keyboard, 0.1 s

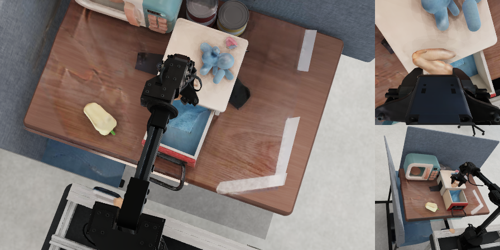R -18 1020 224, -1 100 1, 71 1 -71, 41. Camera 1161, 0 99 15, 100 0 0

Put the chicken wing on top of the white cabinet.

> f2 w7 q1 x41
